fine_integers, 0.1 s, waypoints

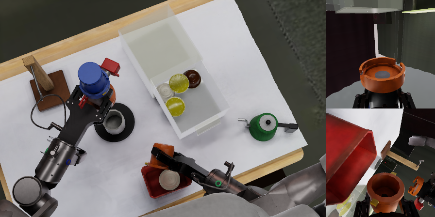R 258 -60 146, 78 47 -41, 11 54 83, 52. L 428 27 261, 64 -77 -1, 77 64 0, 48. Camera 97 9 1214, 24 -10 -97, -39 -92 0
25796,-6021,14555,6476,20661,10528,5206,42794,2722,26131,6862,14683,-6767,4796

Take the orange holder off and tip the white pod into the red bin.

25931,-6438,14733,15063,18149,14349,3754,42799,2718,26209,6831,14699,-6766,3358
